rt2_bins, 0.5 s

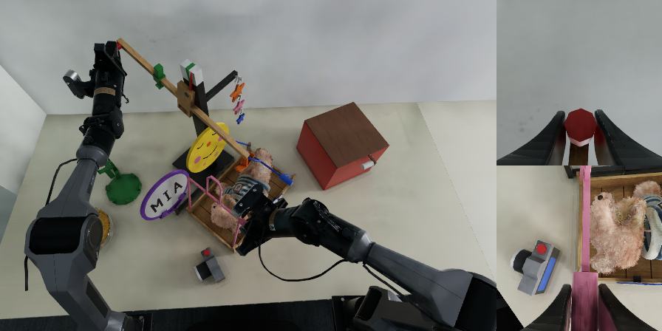R 203 -21 213, 24 46 -85, 71 -68 -17, 17. L 616 290 401, 99 2 12, -12 -12 99, 18. Camera -3 4 895, 48 -5 -88, -7 -100 2

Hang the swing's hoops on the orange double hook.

0 145 108 119 127 128 128 223 128 128 128 128 128 128 255
